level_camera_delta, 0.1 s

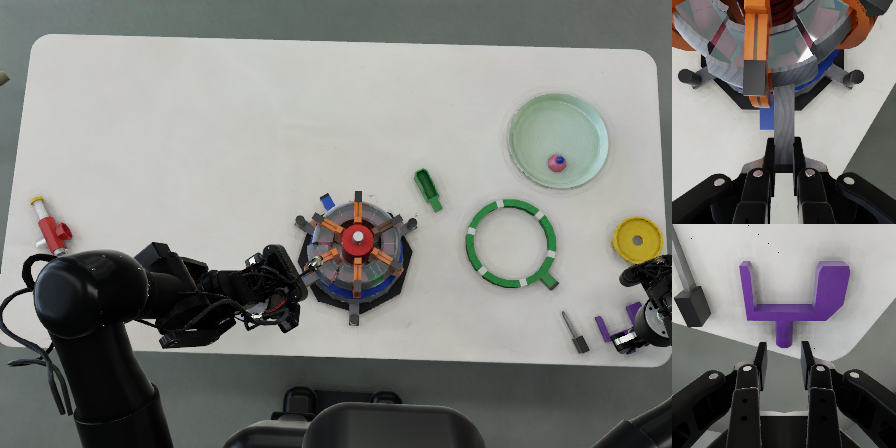R 522 1308 71, 6 98 -19, 94 1 33, 32. L -75 1218 152, 33 93 18, 48 -1 -88, 15. Camera 1358, 0 98 21, 100 0 0

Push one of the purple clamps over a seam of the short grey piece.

R500500500500500500501 L504501503501500499485
